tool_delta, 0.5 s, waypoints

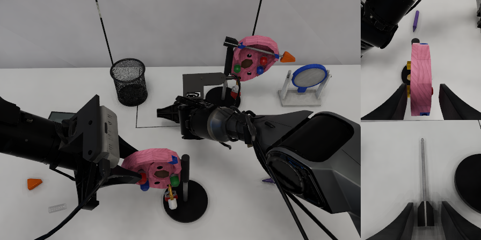R 19 604 516, -1 70 72, 100 0 2, 32. L -84 423 244, 73 68 11, 16 -1 -99, 38. Camera 623, -1 78 62, 100 1 0

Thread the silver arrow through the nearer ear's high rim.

R494499503501499500499 L499497501502500499478
